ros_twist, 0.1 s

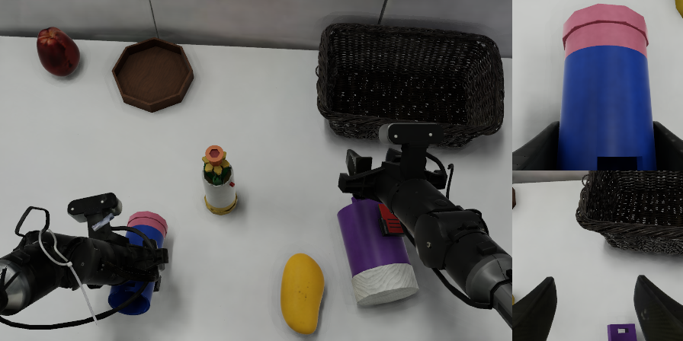R 399 -149 170, 72 30 -63, 21 -95 -21, 56. L 250 173 71, 26 -24 -94, 15 -95 28, 58. Camera 16 -16 951, 41 3 -91, 7 -100 0

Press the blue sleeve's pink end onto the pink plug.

right_twist: {linear: {x: -0.020, y: -0.077, z: -0.027}, angular: {x: -0.13, y: 0.34, z: -0.17}}
right_gripper: {position: 0.050}
left_twist: {linear: {x: -0.011, y: -0.024, z: -0.003}, angular: {x: 0.14, y: -0.12, z: -0.33}}
left_gripper: {position: 0.047}
